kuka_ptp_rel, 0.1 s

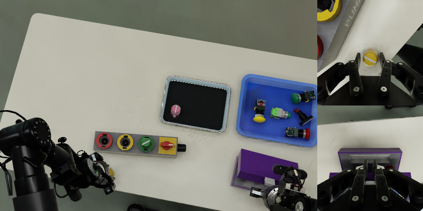R joints 118 -43 -76 122 -27 1 -17, 234 -315 110, 13 -1 -99, 8 100 0, 14. L joints -88 25 54 -115 -109 5 -25, 214 194 29, 11 -14 -98, -81 -59 -1, 46. Camera 135 9 1374, 25 4 -97, 18 -98 0

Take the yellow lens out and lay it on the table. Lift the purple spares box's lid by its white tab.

R: PTP_REL {A1 0.30, A2 -0.05, A3 0.01, A4 -0.16, A5 0.07, A6 0.20, A7 0.01}
R: GRIP(13.5)
L: PTP_REL {A1 -0.10, A2 0.02, A3 -0.01, A4 0.10, A5 -0.10, A6 0.13, A7 0.20}
L: GRIP(46.4)
